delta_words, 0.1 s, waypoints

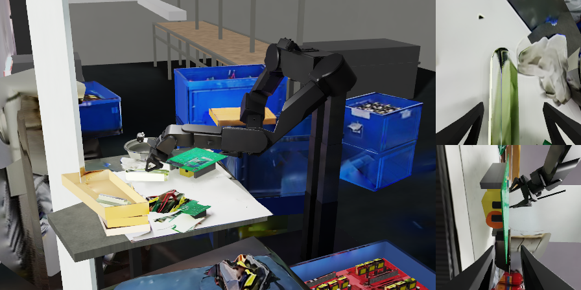R 15 732 1943, -83 3 -55, -2 -100 -2, 31. L -266 722 1772, -57 77 28, 5 -31 95, 74. Camera 793, 0 34 94, 100 0 0

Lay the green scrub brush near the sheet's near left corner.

R right 0 tipaway 0 open 1 L left 5 down 28 tipnear 1 close 3
